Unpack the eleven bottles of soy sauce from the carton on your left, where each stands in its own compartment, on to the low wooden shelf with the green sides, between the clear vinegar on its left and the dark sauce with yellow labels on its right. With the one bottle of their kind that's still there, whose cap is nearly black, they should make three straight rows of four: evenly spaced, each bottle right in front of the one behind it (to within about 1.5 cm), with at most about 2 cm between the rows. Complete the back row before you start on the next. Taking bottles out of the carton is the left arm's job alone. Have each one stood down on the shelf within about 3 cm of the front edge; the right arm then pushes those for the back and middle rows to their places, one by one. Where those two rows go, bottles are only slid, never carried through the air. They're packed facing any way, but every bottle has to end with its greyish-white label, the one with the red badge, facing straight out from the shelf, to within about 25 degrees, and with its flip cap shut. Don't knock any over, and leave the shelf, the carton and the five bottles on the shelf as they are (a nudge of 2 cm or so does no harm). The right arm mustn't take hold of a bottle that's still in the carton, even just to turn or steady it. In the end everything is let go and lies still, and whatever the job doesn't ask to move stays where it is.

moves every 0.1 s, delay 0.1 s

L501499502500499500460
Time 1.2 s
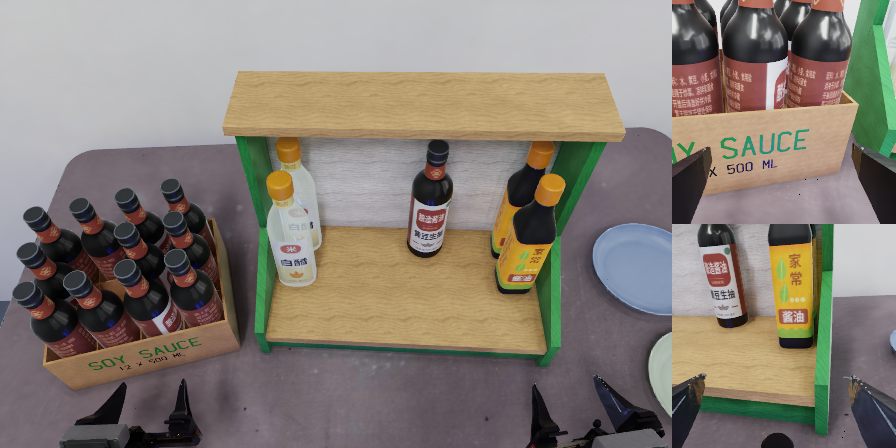C553 R572678316482513598598512517088 L428684319500520598600492501088

L502497503501498500460
L509486514504488502473
L516475524507479503492
L518458534513468505500
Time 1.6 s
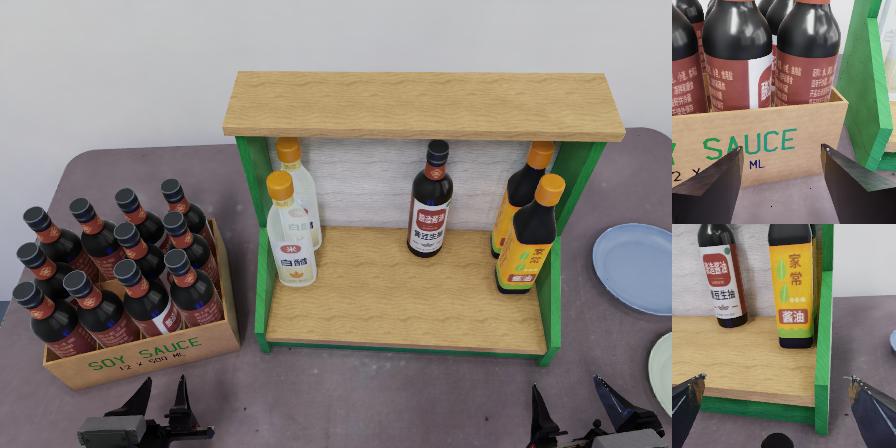C553 R572678316482513598598512517088 L435684323493522597600497507047

L520447539517462505500
L521450536516463504500
L519459531512467505500
L511476518506477504500
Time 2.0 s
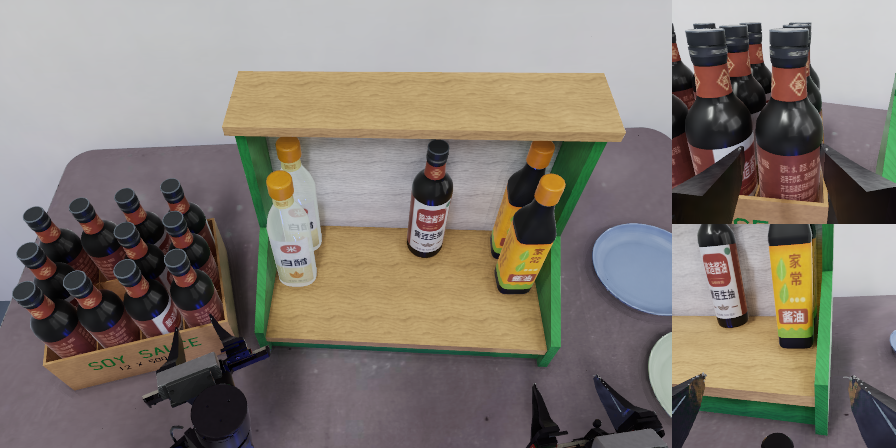C553 R572678316482513598598512517088 L445667339451503587587500549047

L505487508503487503500
L500495502500494502500
hold
hold
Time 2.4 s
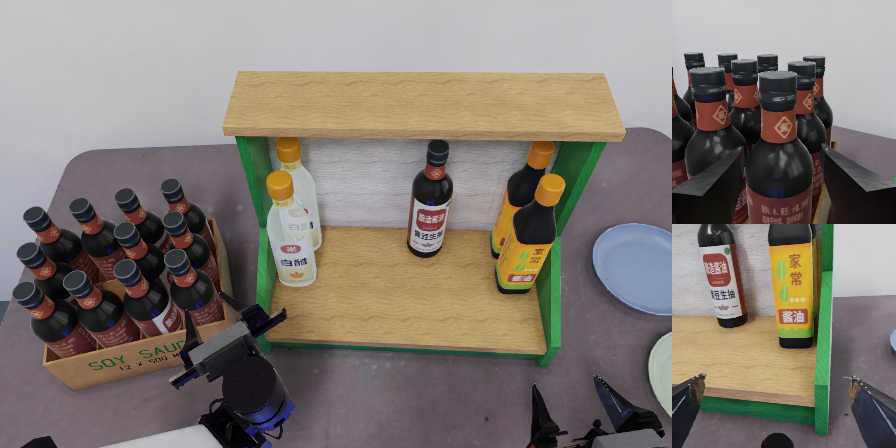C553 R572678316482513598598512517088 L447663341442500582582499558047

L500502500
L500502500
L500502500
hold
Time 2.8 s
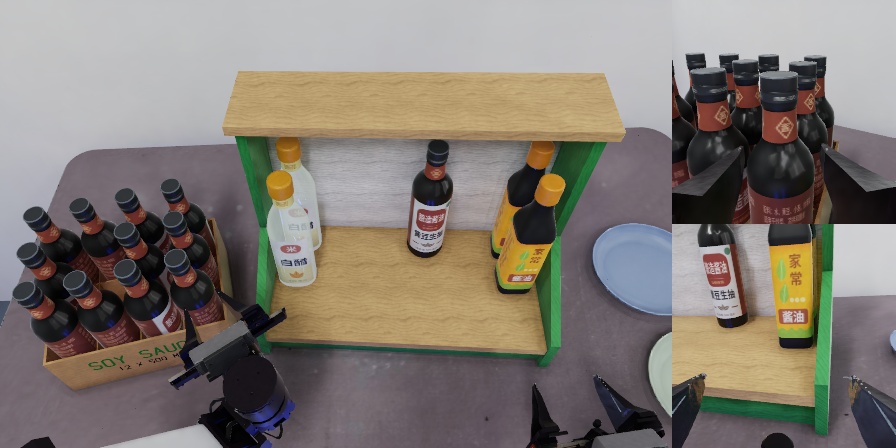C553 R572678316482513598598512517088 L447663341442500581581500558047

hold
hold
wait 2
L499500503
L497500505500498500500
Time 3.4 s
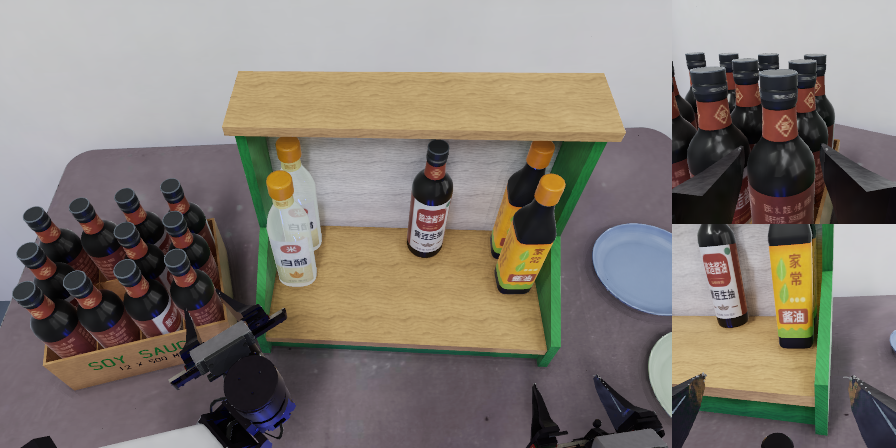C553 R572678316482513598598512517088 L447663341442500581581501558047

L489500517500495500500
L482500526501493500500
L480500528501493500500
L481499527501494499500
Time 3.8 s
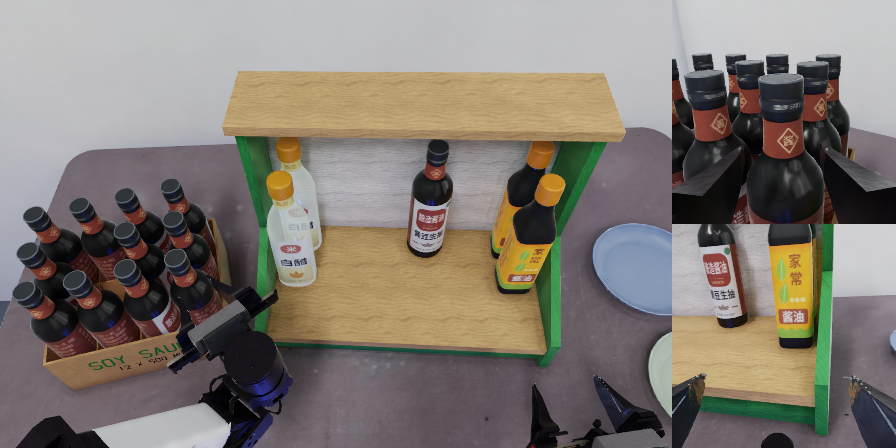C553 R572678316482513598598512517088 L441664349434500575575502566047

L485499520501496499500
L489501514500497499500
L496500507500499500462
L499500504501500500462
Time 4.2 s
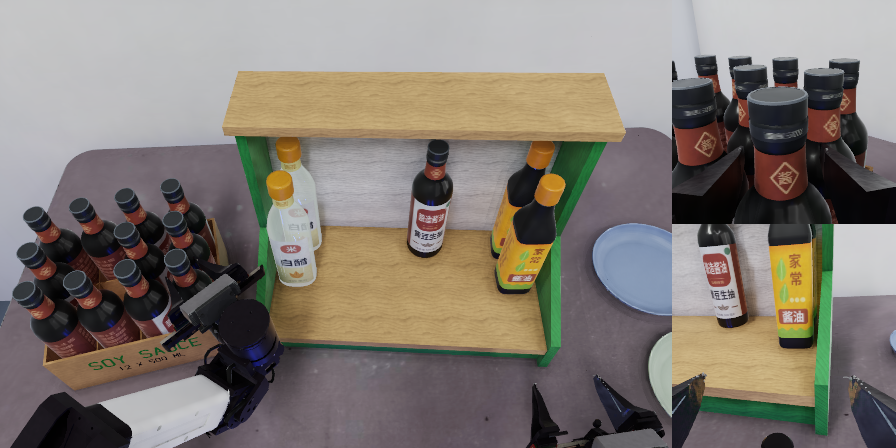C553 R572678316482513598598512517088 L436663355430500571571502570033

L500500502501501499477
L501500502501502499482
L501500502501502500483
L501500502501502500483
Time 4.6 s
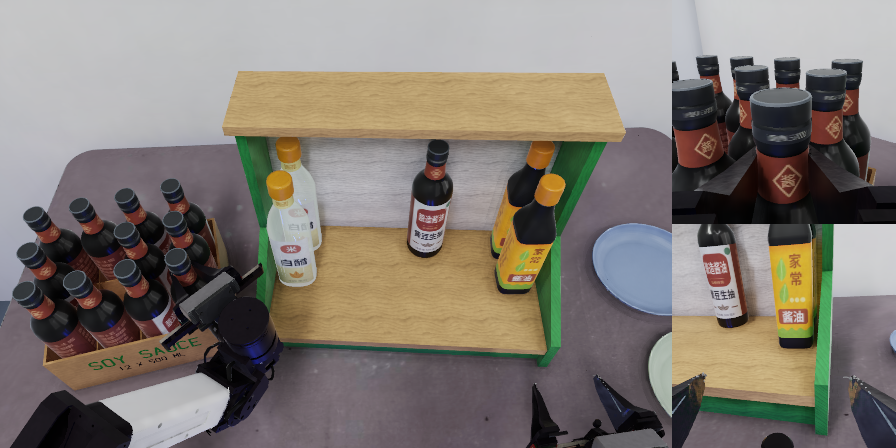C553 R572678316482513598598512517088 L436663355429500571571502571028

L501497502
L501494502502502499490
L501480502503501498490
L501466501505500496490
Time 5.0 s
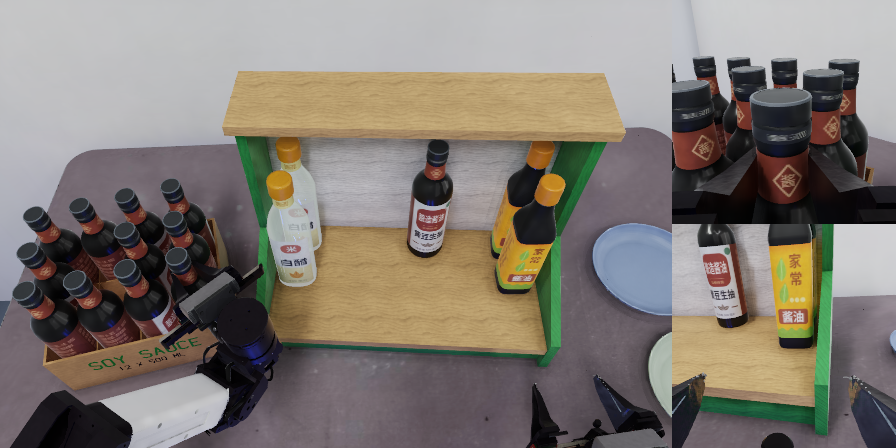C553 R572678316482513598598512517088 L436663355431501572572504569028

L500449499506499496490
L499435498509499495490
L498432498508499496490
L498434497505498497490
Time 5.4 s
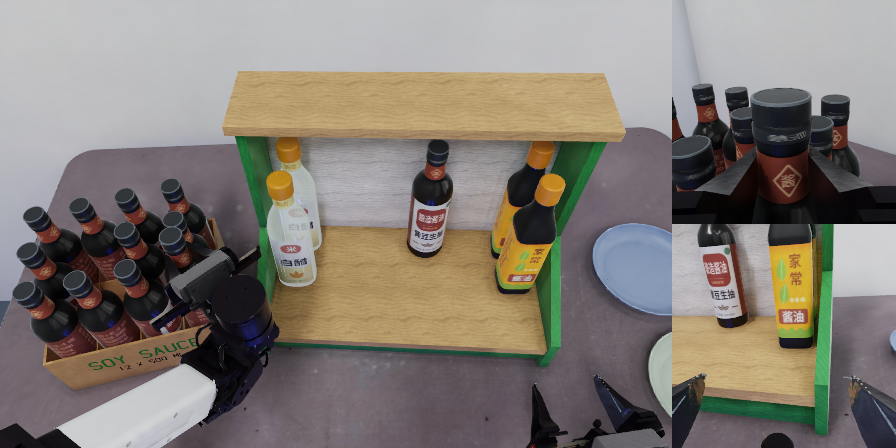C553 R572678316482513598598512517088 L437647356432501573573503568028

L498446497504498498490
L497456496505498497490
L497470495506499497490
L496477495507499496490
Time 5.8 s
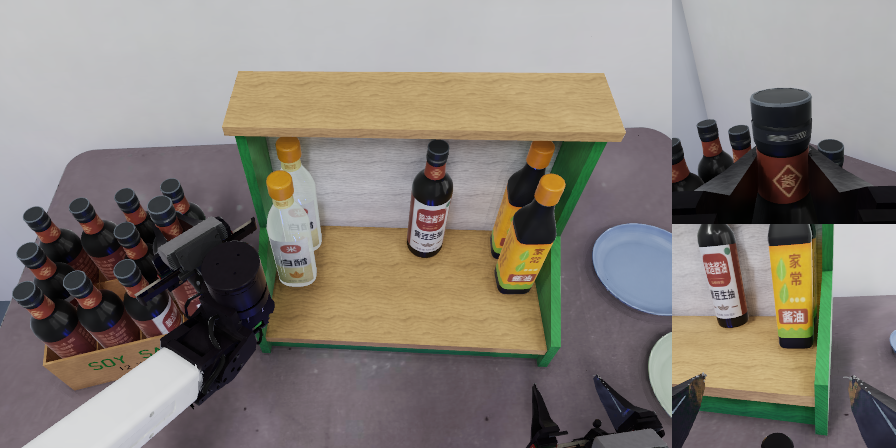C553 R572678316482513598598512517088 L438637357432502573573507568028

L497479495508498496490
L497480495508498496490
L496479495508498495490
L496480495508498495490
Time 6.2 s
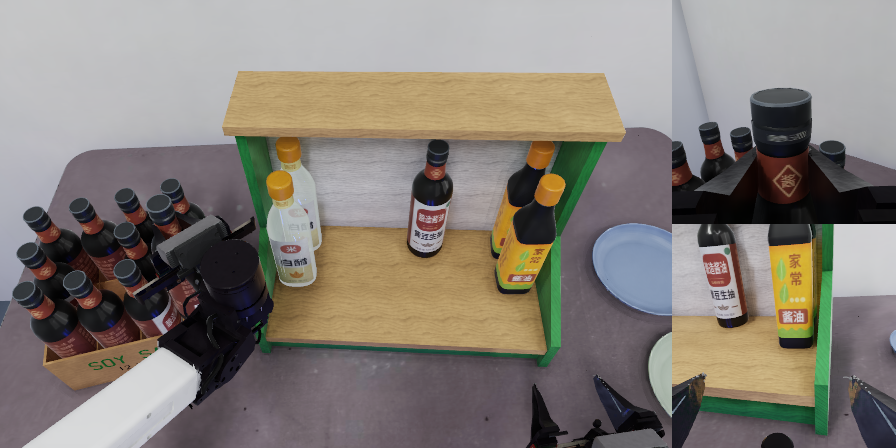C553 R572678316482513598598512517088 L438636357432502573573507568028

L497484496507498496490
L498491497505499497490
L500496499
L500497500
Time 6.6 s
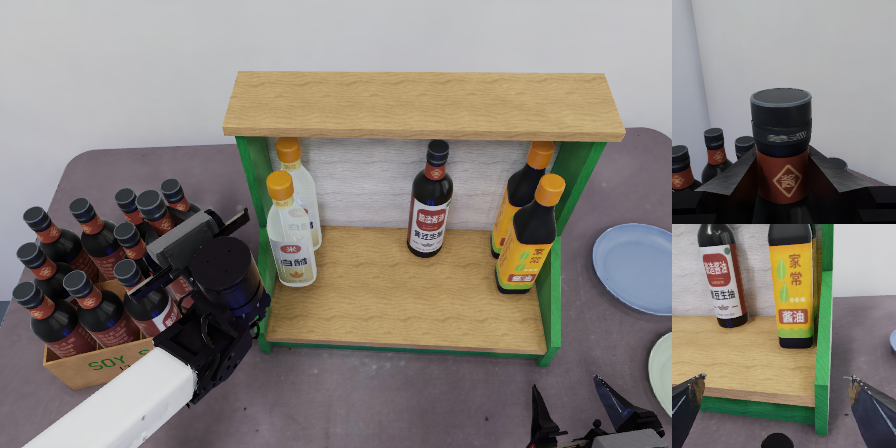C553 R572678316482513598598512517088 L436632355430500572572500570028

hold
hold
hold
hold
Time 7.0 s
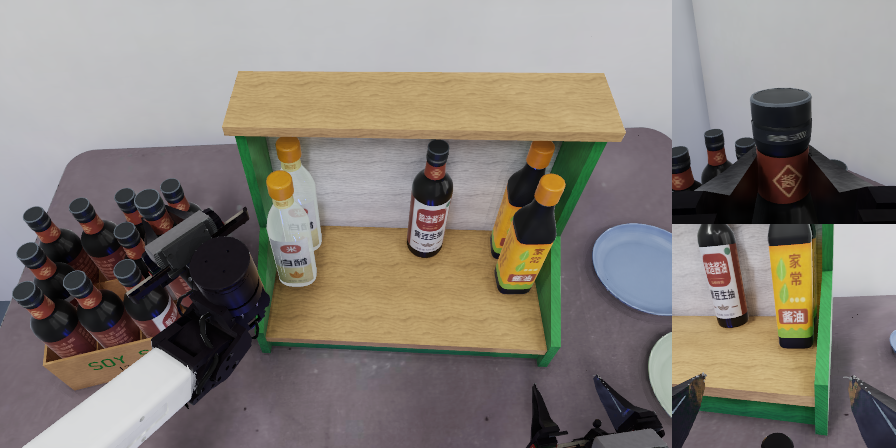C553 R572678316482513598598512517088 L436632355430500572572500570028

hold
hold
hold
L500500500
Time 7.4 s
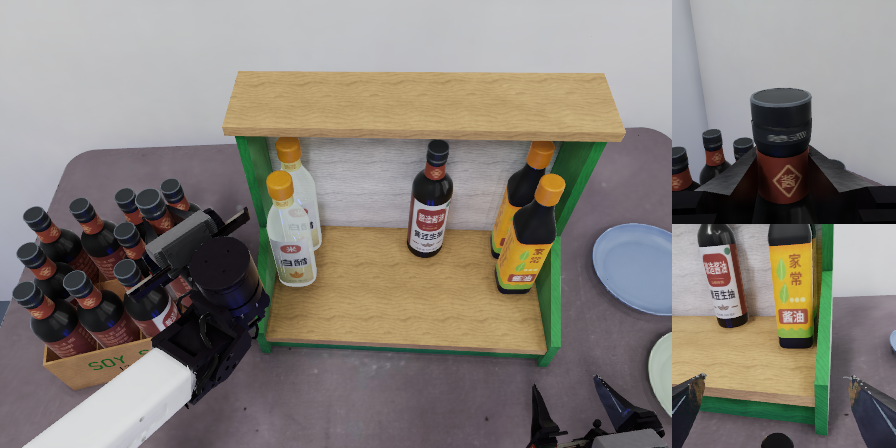C553 R572678316482513598598512517088 L437631356431500572572500569028

L501500500
L507498499500506501490
L512497498500511501490
L525495497499521501490
L536495497498529501490
L548497497498535501490
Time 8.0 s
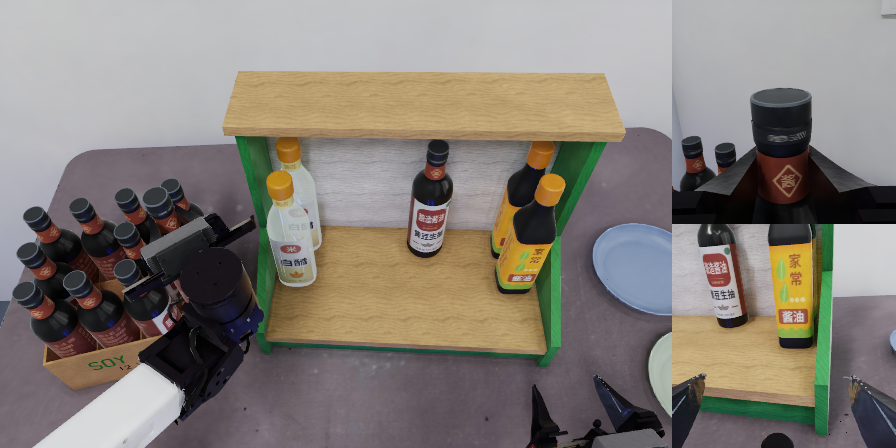C553 R572678316482513598598512517088 L444629354449500586586501551028

L555499497499537501490
L561501497500538501490
L564500497501538500490
L566499498501538499490
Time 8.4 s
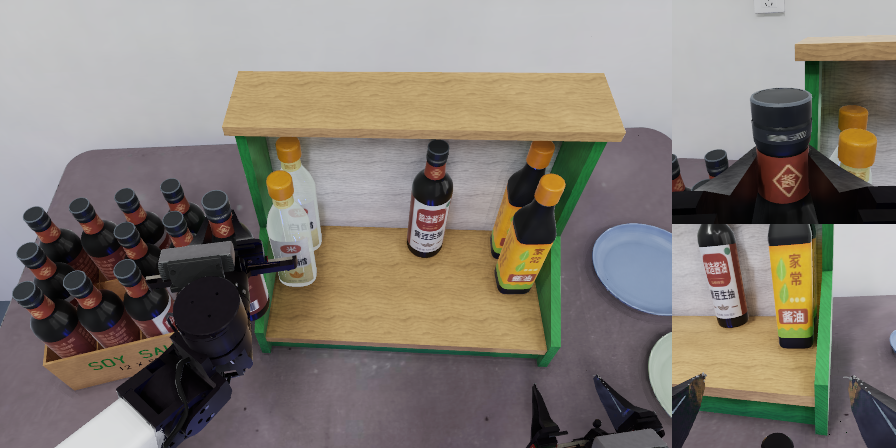C553 R572678316482513598598512517088 L466630352497503600600503503028

L567498498502537498490
L569498499503537498490
L570497500504538497490
L571493500506538495490
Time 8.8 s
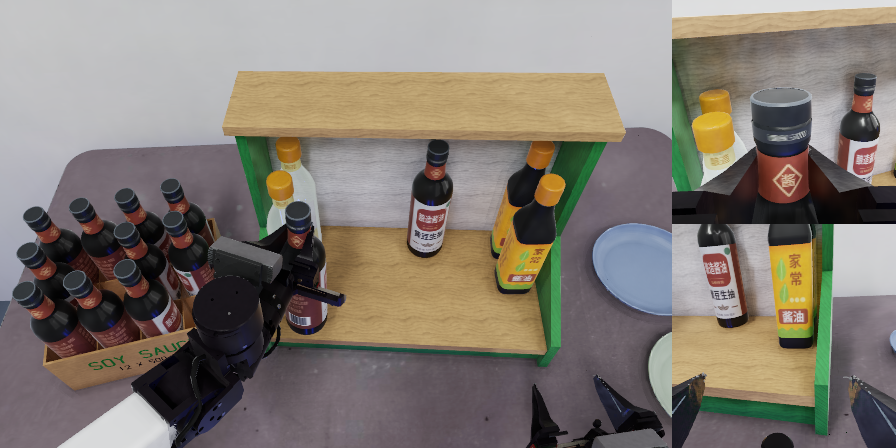C553 R572678316482513598598512517088 L492637351545510589589502455028

L570488500507537494490
L569485499508537494490
L569485499508538494490
L565487499508538494490
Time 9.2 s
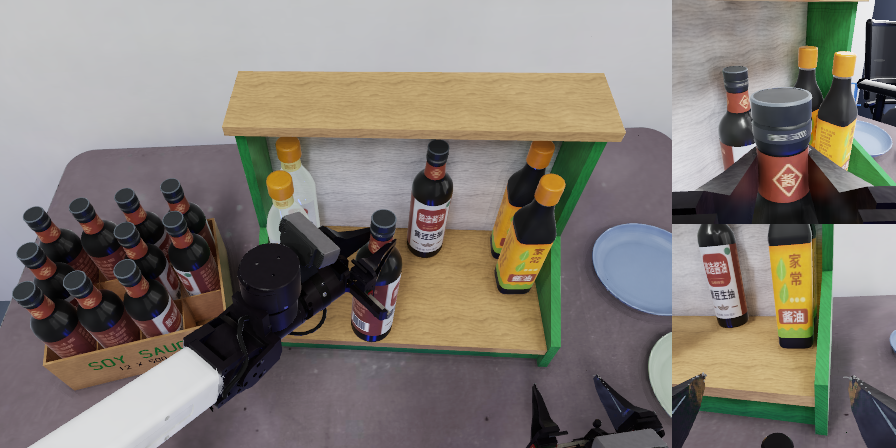C553 R572678316482513598598512517088 L515640351578510562562498422028

L561489498508538494490
L555491497507537494490
L551493496507537495490
L542496495506534496490
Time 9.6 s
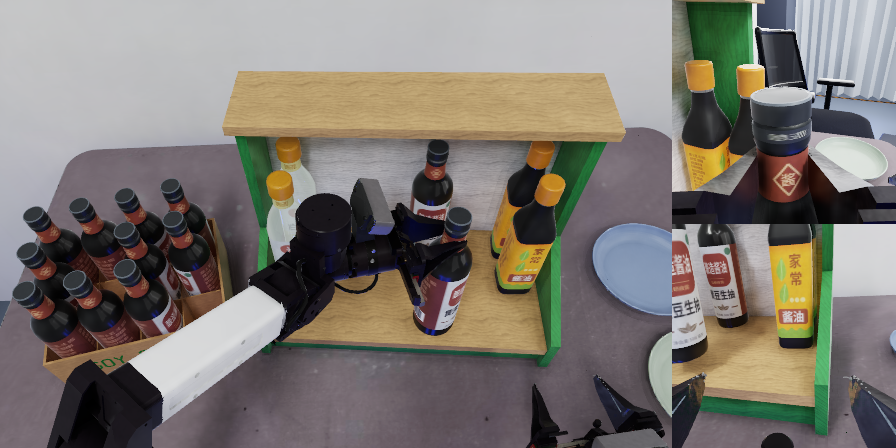C553 R572678316482513598598512517088 L541641351599504512512497401028

L535501495505530497490
L523508496503521498490
L514513497502513499490
L507513497502507499490
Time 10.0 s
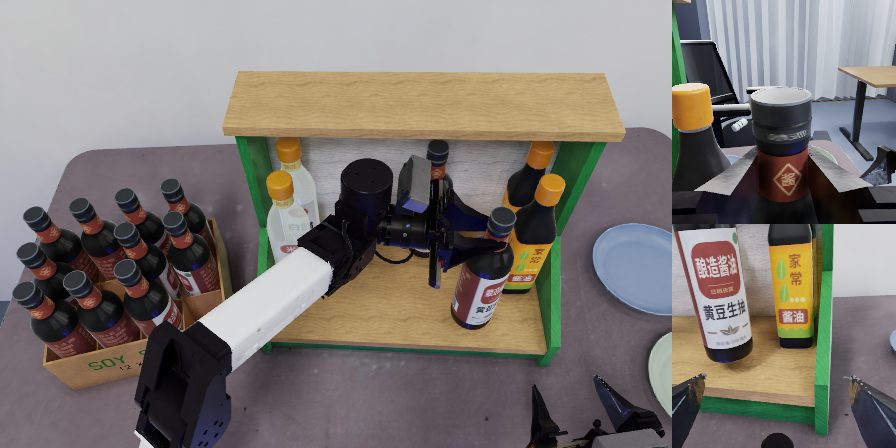C553 R572678316482513598598512517088 L551644351599502484484498401028

L503511498502503499490
L501506498503501498490
L501505498503501498490
L501503498503501499490
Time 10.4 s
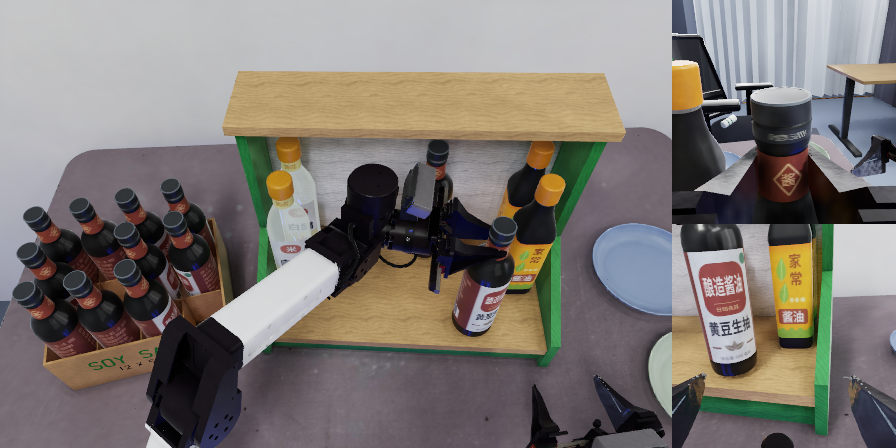C553 R572678316482513598598512517088 L552648351598502482482498402028

L501501498503501499490
hold
hold
hold
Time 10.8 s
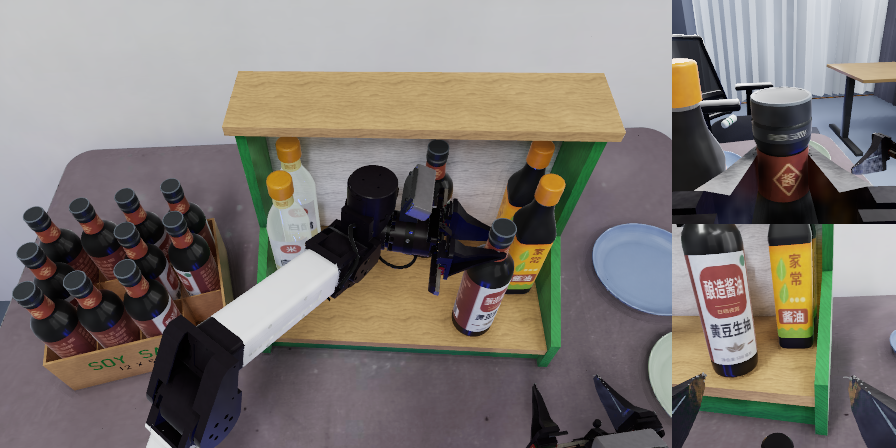C553 R572678316482513598598512517088 L551648351598502481481499402027

hold
hold
hold
hold
hold
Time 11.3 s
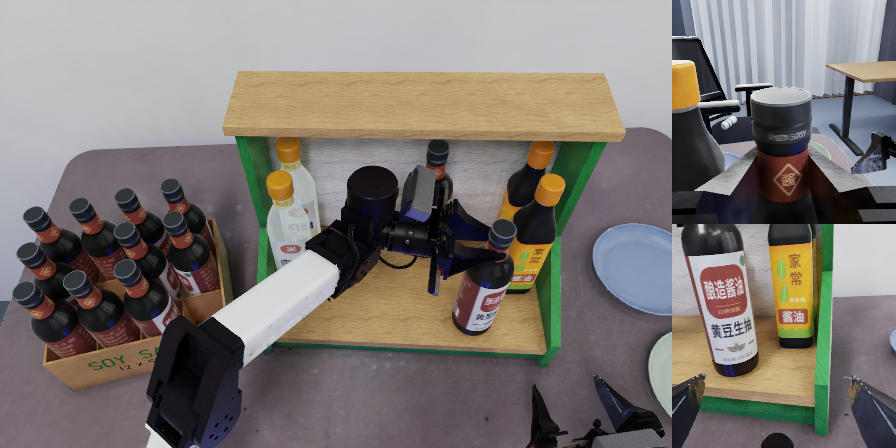C553 R572678316482513598598512517088 L551648350598502481481501402027

hold
hold
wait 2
L500501501500500499520
L500502501500500500520
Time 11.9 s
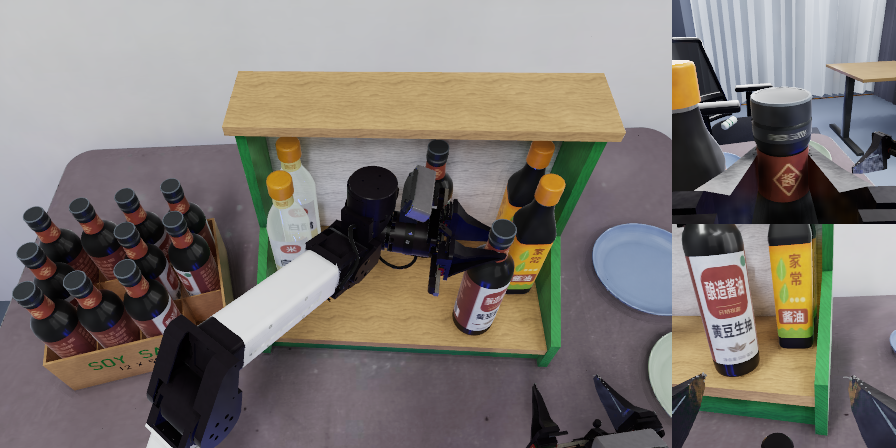C553 R572678316482513598598512517088 L551647350598500481481503402032

L500505501498499501513
L500522503492499506500
L486529506489495507500
L472529508488492507500
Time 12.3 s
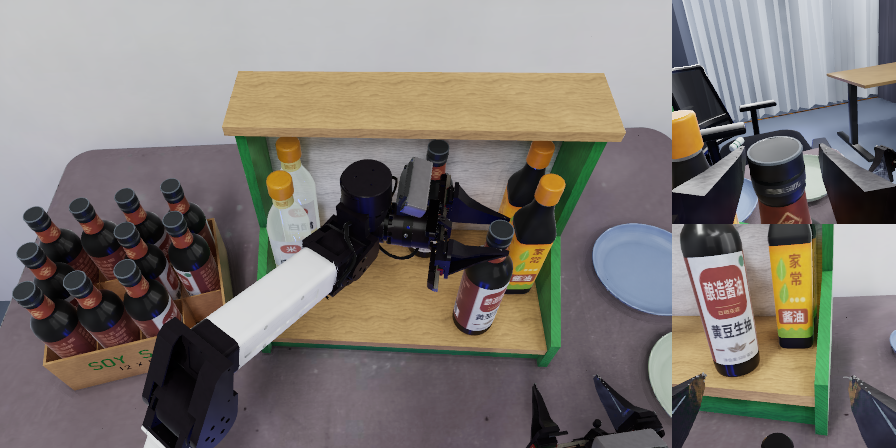C553 R572678316482513598598512517088 L549642349598497481481510402046

L449525509488484506500
L435524507488479505500
L429524501489474504500
L428527495490471503500
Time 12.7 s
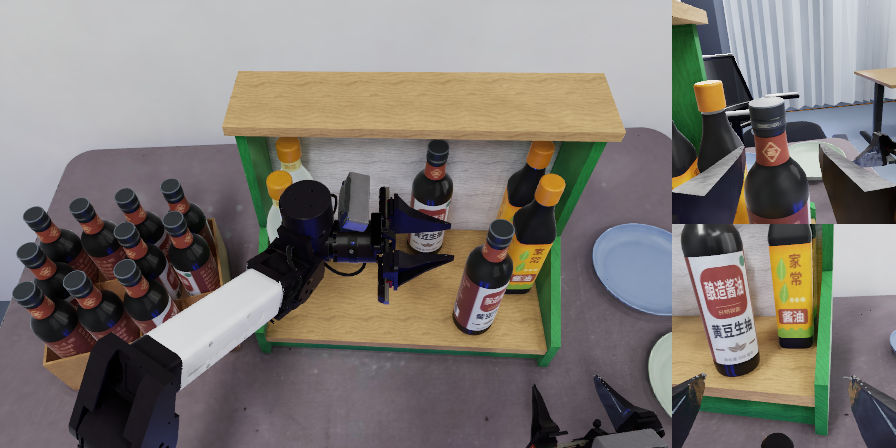C553 R572678316482513598598512517088 L526642348600496503503507400046

L428528491490470503500
L427528491490469503500
L426530491490469502500
L425532492490470502500
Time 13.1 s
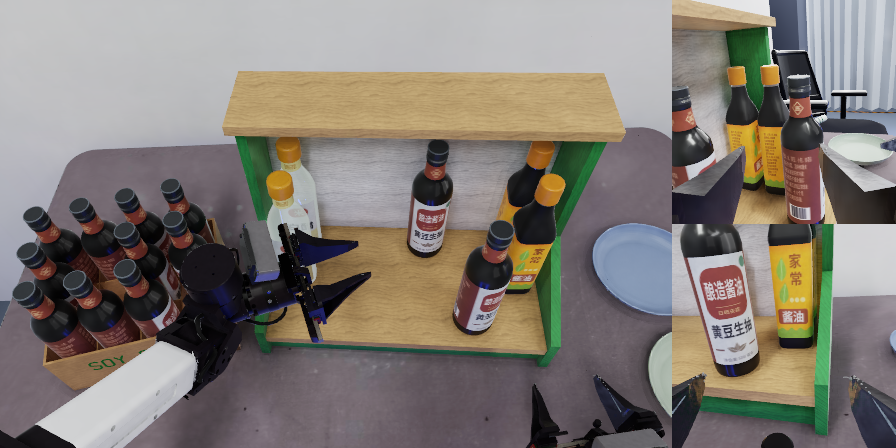C553 R572678316482513598598512517088 L497643342592494539539506408046

L424534493489471502500
L424535492488471501500
L424538492487472501500
L423539492487473500500
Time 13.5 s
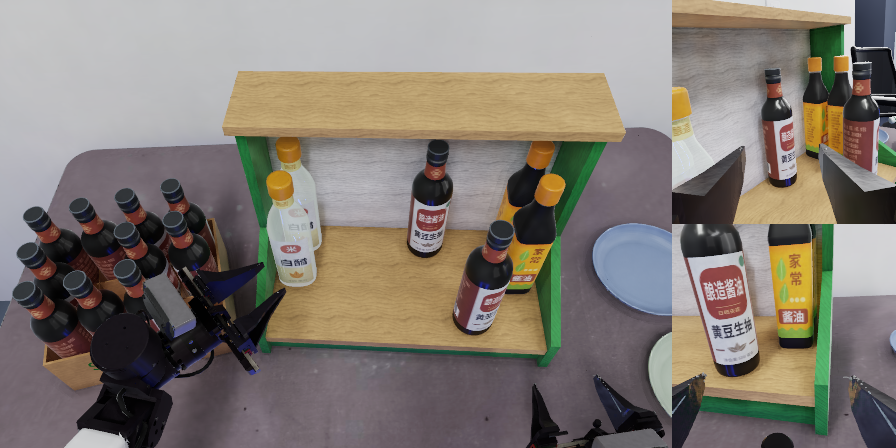C553 R572678316482513598598512517088 L468646338572492569569507428046

R499500502500500500460 L423539491487476499500
R497500504500500500460 L424538489487479498500
R488502515498499497466 L426537487488482497500
R481504526497498495485 L426536486488484495500
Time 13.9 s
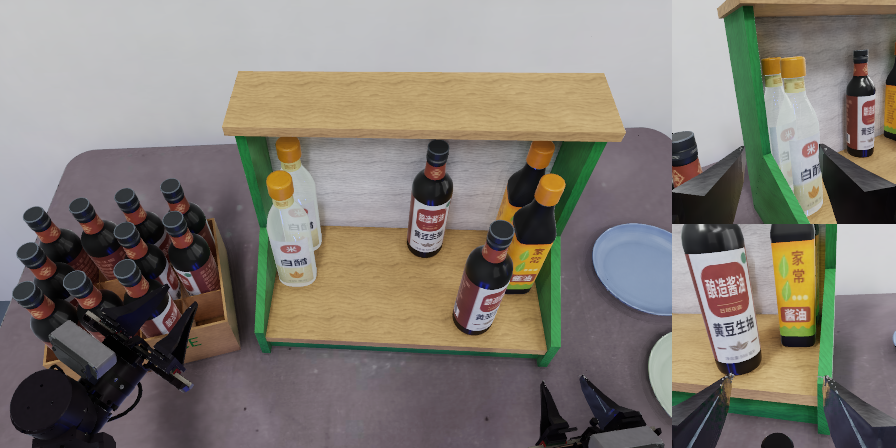C553 R570681318480517597598512518046 L437651334548493588588508453046

R472509531498498493494 L427533485490487494500
R466512531500497492500 L427530485491489493500
R468516527501497493500 L427528484492491493500
R474516525502498495500 L428525484494491493500
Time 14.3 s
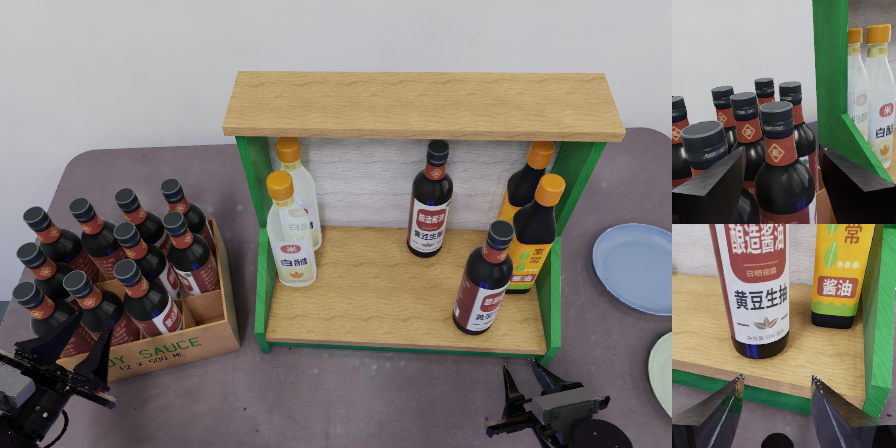C553 R559689327477528593597504523040 L411656330534497594594507466046

R485507517503499498500 L435523485495492492500
R493499510504500500500 L442520486496492491500
R498496504503500501500 L463517491496495491500
R499498501 L481515495496497490500
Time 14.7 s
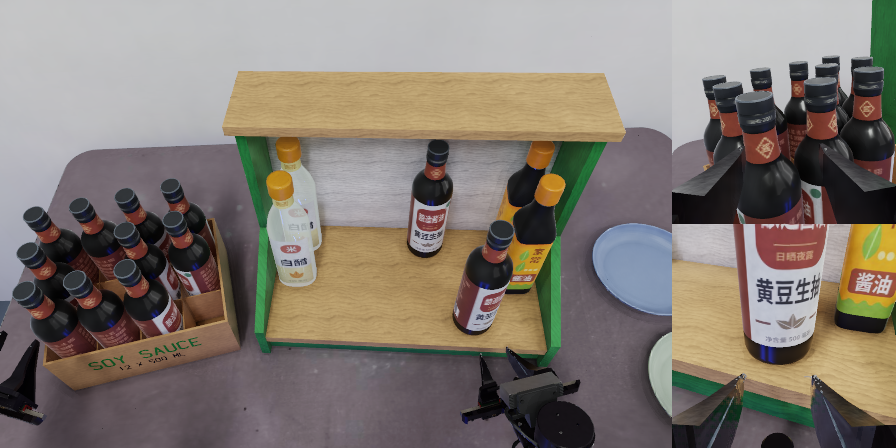C553 R554693333476527593597500524040 L385660325524498597597509476046

L492515498496498489500
L495515499496498488500
L496515500496498489500
L496515500496498489500
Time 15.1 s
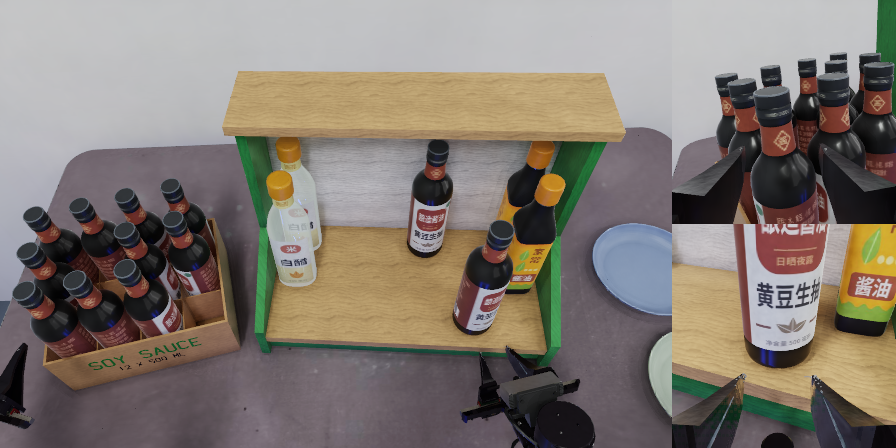C553 R554693333476527593597501524040 L385660325525499597596510475046

L497515500496498488500
L497515500496498488500
L497511499497498491500
L497507500498498494500
